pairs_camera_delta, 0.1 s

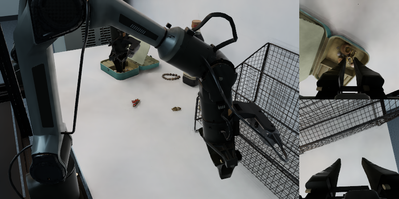R 150 132 575, 18 82 54, 13 53 -84, 59. L -117 -130 1103, 1 84 54, -33 51 -79, 21. Camera 507, 0 -85 -53

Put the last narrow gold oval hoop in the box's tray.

R: position x=+0 y=+0 z=+0 rotation rx=+0.1 ry=+0.1 rz=-0.1 grip=+1 | L: position x=+8 y=-5 z=-2 rotation rx=-0.1 ry=+0.7 rz=-1.9 grip=+5
